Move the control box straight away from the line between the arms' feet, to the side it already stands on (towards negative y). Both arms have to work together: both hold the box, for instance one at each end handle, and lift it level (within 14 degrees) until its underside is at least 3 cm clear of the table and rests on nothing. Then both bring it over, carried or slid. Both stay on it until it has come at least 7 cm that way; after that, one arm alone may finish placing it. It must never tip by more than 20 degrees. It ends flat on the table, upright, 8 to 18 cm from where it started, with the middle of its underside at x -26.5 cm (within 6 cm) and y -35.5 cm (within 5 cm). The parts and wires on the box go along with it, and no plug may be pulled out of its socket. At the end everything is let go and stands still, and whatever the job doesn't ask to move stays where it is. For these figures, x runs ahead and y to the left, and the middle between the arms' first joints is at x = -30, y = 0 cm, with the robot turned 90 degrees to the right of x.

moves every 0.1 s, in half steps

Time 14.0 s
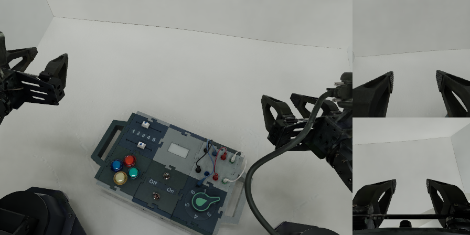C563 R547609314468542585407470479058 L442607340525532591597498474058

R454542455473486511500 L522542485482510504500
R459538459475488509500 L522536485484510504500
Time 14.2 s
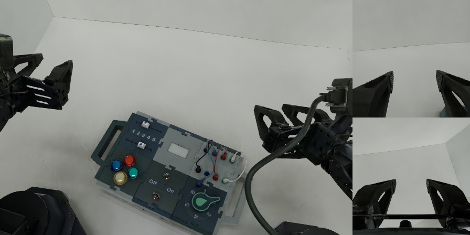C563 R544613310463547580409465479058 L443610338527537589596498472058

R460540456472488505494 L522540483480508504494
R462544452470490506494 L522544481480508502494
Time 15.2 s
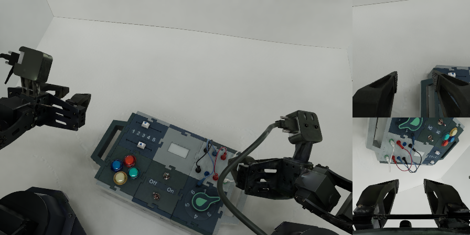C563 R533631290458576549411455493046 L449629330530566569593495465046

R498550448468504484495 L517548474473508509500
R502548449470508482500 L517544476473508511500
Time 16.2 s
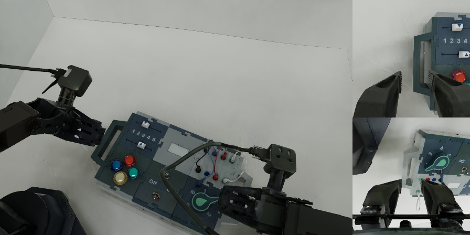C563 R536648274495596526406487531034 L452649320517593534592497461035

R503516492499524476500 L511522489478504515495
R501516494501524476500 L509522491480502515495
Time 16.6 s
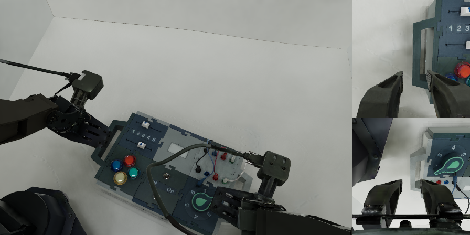C563 R537652273510596525409499542033 L452655318510597521592499461031

R497518508 L511516511
R501514506 L511506509
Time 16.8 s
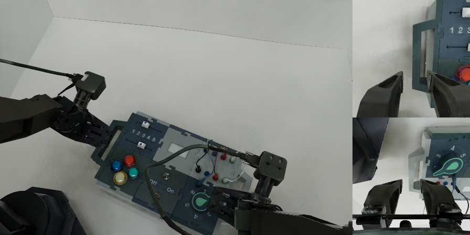C563 R536653273510596526409498542033 L453656318510597521592499461031

R505514505 L509506507
R507514505 L507508505
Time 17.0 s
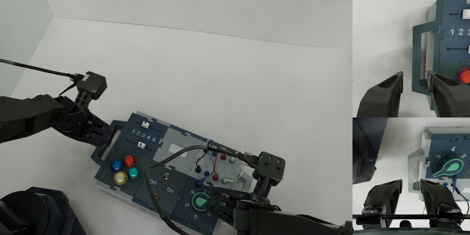C563 R536654273510596526409498541033 L453657319510597522592499461031

R507516507 L507510505
R507514505 L504508503
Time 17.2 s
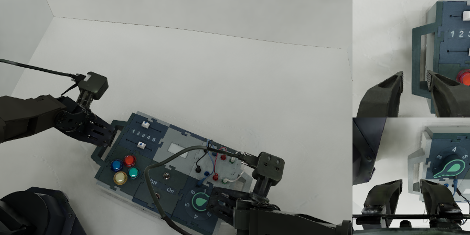C563 R536656274510596526409498541033 L454658320510597522592499460031

R507514505 L504510501
R509514505 L502510500
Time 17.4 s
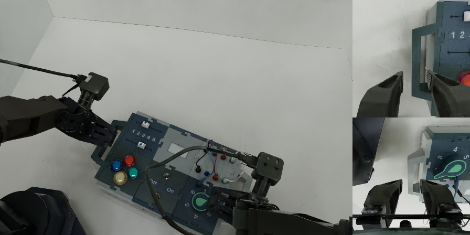C563 R536657274510596526409498541033 L454659320510597522592499460031

R506508503 L504504500
R506504501
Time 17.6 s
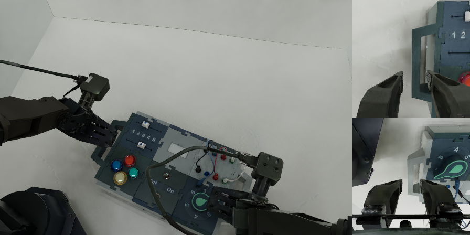C563 R537657274510596526409498542033 L454660320510597522592499460031

R506502501
R506502501
R506502501
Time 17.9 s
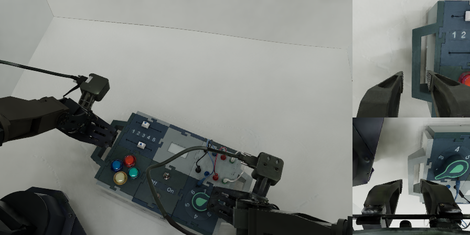C563 R537658274510596526409499542033 L454660320510597522592499460031

hold
hold
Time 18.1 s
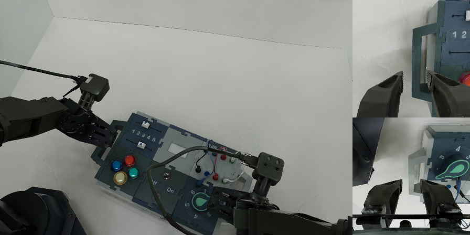C563 R537658274511596526409499542033 L454660320510597522592500461031

hold
L502498500
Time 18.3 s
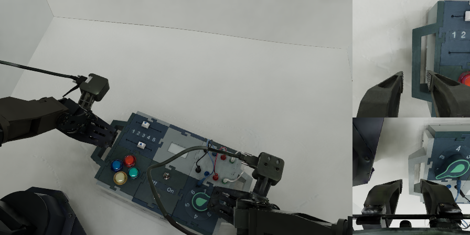C563 R537658274511596526409499542033 L454660320510597522592499460031

hold
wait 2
R500504504 L507500511502500498500
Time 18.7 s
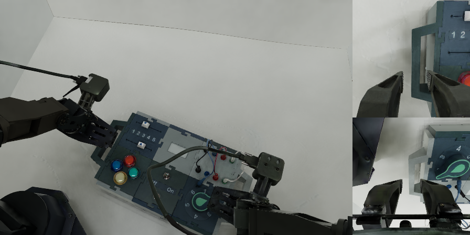C563 R537658275511596526409499542033 L454660320511597523592499460031

R501510506500502502500 L513502521
R503520508 L513512521
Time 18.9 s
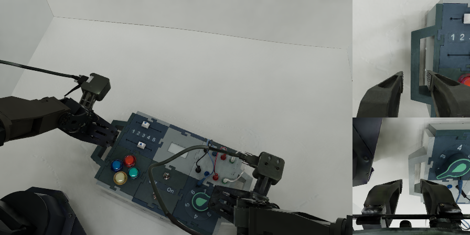C563 R538659275511596526410498543033 L455661321511597523592499460031

R503530506 L512520517
R501534506 L508530515
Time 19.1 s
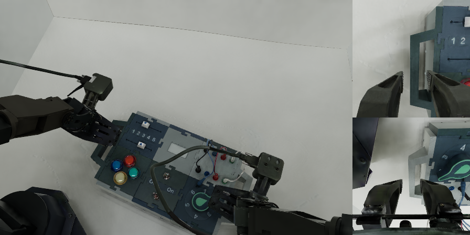C563 R538662276511596526410498543033 L456663322511597523592499460031

R501536506 L503536512
R503538506 L501540510
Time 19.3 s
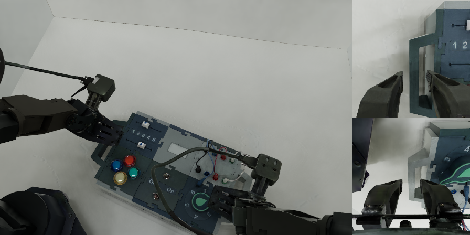C563 R538665276511596526410498543033 L456665323512596524591499460031

R503540508 L499542508
R503538506498498500494 L501540510
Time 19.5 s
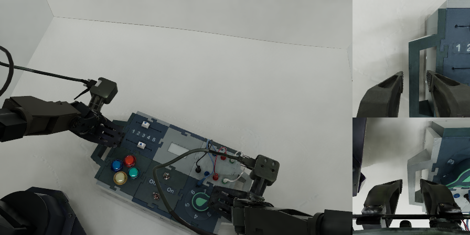C563 R538668277510596526410498543032 L457669323512596524591499459031

R501534506498498500494 L499538508
R502526504500500500492 L497530508498498500492
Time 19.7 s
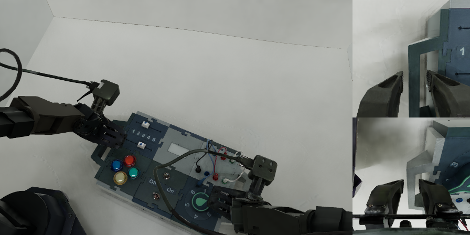C563 R538671278510596526410498543027 L457672324512596523591499459029

R502520502500500500495 L495524505498498500492
R502512502500498500475 L494514503498498502472
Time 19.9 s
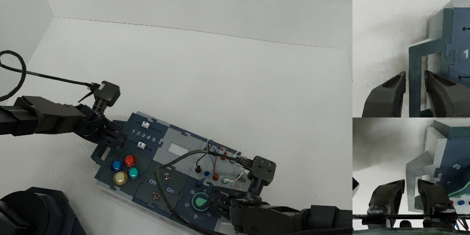C563 R539672278510596526410498543019 L457673324512597523591499460019

R500506500500500500477 L494508503500498502476
R498502500500500502487 L496504500500498500487
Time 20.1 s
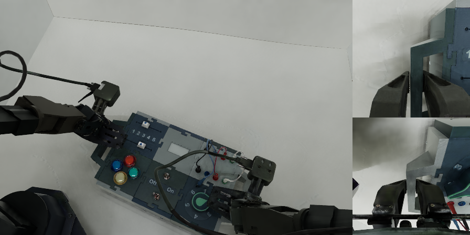C563 R539673278511596526410498543014 L457674325511597523591499460014

R500502500500500500487 L496504500498498500487
R500502500500500500487 L496504502498498500487
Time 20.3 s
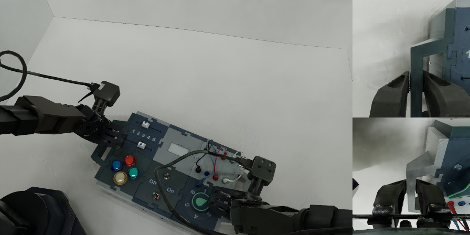C563 R539673278511596526410498543014 L457674325511597523591499460014

R500492500 L498496500
R498484500 L498486500
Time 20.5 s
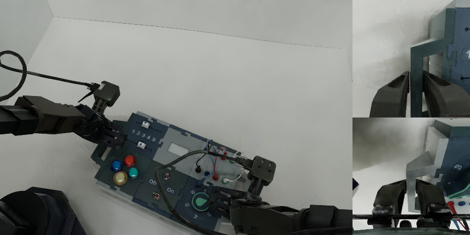C563 R539673278511596526409499542014 L457674324511597523592499460014

R498470500 L498470502
R498458502 L499456504
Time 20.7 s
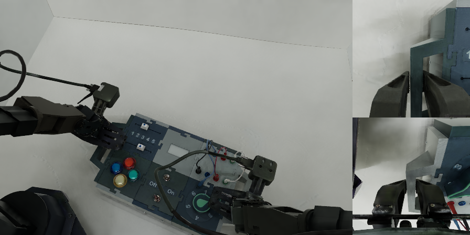C563 R539671277511596525409499542014 L456673322510597520592498461014

R496446502 L502440514506502497490
R496440502 L502434518508504497490
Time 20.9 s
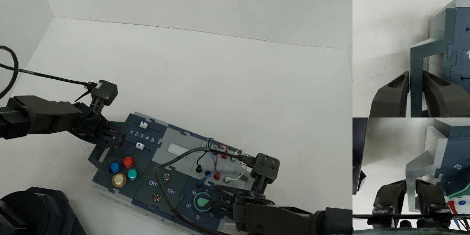C563 R539667277511596525409499542014 L456669322510598520592498462014

R494442503 L502436520508504499490
R495448505 L502440520508504499490
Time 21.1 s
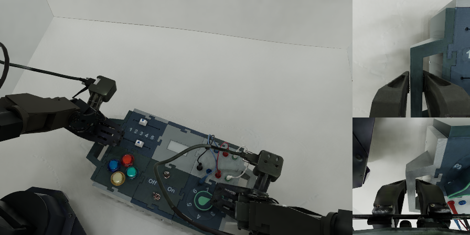C563 R539663277511596525409499542014 L456665322510598520592498461014

R495464505 L502456520508504499490
R494478503 L503470522508504499490
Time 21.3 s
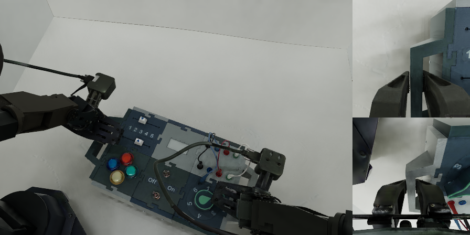C563 R539661277511596525409499542014 L456663322510598520592498461014

R495486505 L502478520508504499490
R495488505 L503480522508504499490
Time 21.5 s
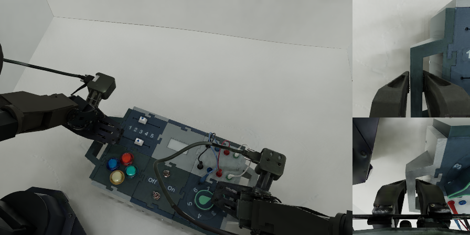C563 R540660277511596525409499542014 L457663322510598520592498461014

R495488505 L502480520508504499490
R495488505 L503480522508504499490
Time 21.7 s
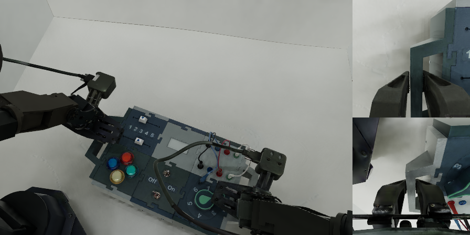C563 R540660277511596525410499543014 L457662322511597520592498461014

R493490505 L500484520506502499490
R494494503 L500490514
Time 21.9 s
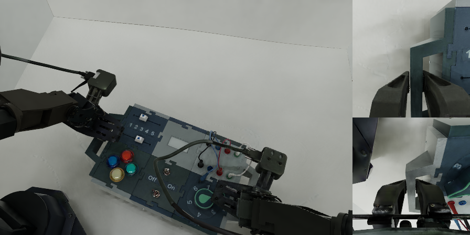C563 R539659278511596526410499543014 L457661323511597521591499460014

R496496502 L499492510
R496498502 L499496506
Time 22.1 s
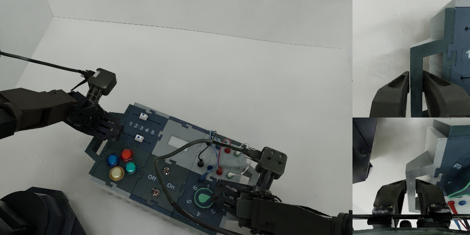C563 R539659278511596526410499543014 L457660324511597522591499459014

L499498504
hold
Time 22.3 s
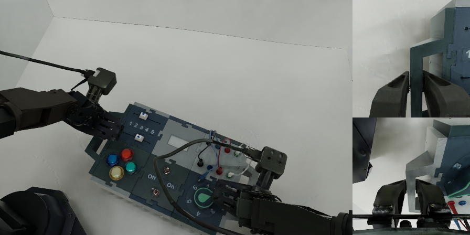C563 R539659278511596526410498543014 L457660324511597522591499459014

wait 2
R500500516 L500500516
R502500532 L502500532
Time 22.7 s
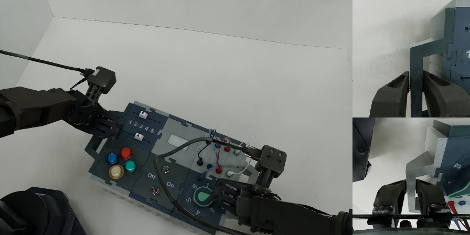C563 R539659279510596526410498543014 L457660326511597523591499459014

R507502556 L505502558
R509504571 L509506571
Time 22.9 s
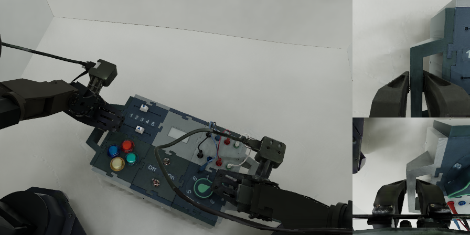C563 R539658284510596526410498543014 L457660331511597523591499459014

R509504555 L507506554
R507504558 L507504558
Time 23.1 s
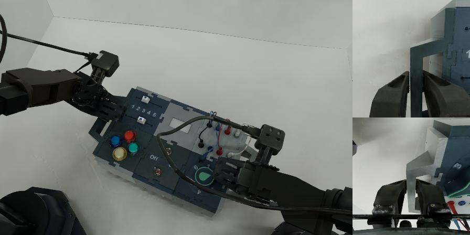C563 R540658290510596526410498542014 L458659336511597523591499459014

R508504566 L508506566
R509504553 L507504554
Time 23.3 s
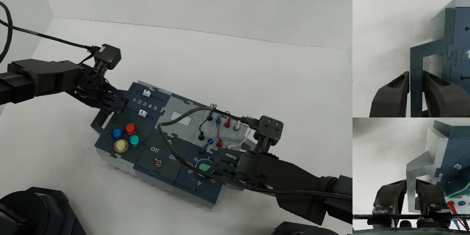C563 R540659295510596526409498542014 L459660342511597523591499459014

R511504557 L507504558
R508504566 L508506566
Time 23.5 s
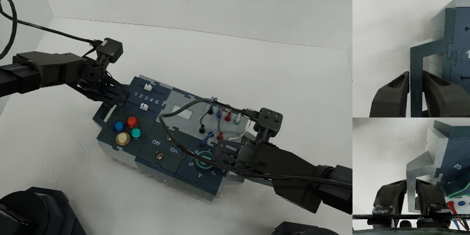C563 R541659300510596526409498542014 L459660346511597523591499459014

R507504556 L505504556
R507510558 L507510558
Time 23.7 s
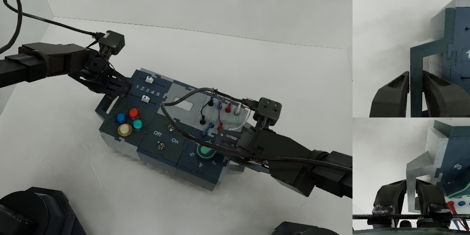C563 R541659305511596526409499542014 L460660352511597522591499459014

R508516562 L506516564
R507514554 L506514552
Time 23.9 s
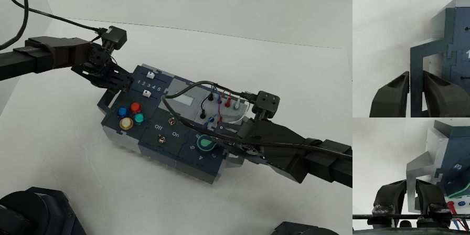C563 R542660310511596525409499542014 L460662357511597522591499459014

R507524541 L503524538
R506534530 L504530530
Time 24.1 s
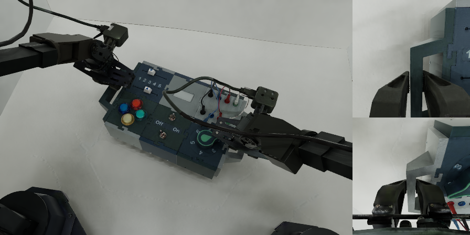C563 R542662313510596525409499542014 L460664360511597522591499459014

R505532524 L503532522
R504528518 L504526518
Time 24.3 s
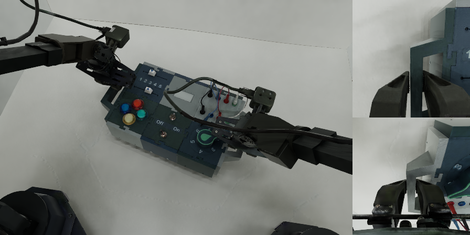C563 R542665315510596525409499542014 L461667361511597522591499459014

R503526512 L503524512
R505526505 L503522508
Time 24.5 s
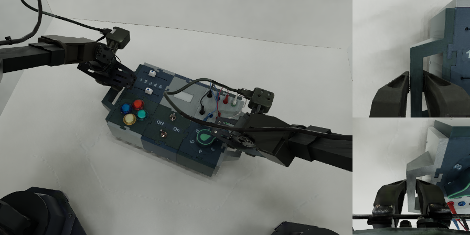C563 R542668316511596525409499542014 L461669362511597522591499459014

R504520503 L505516505
R504518500 L502516502
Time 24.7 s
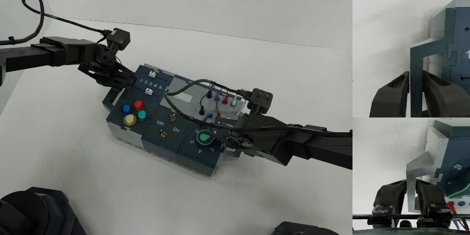C563 R542669316511596526409499542014 L460670363511597522591499460014

R506518497 L502516502
R504520498 L504516500
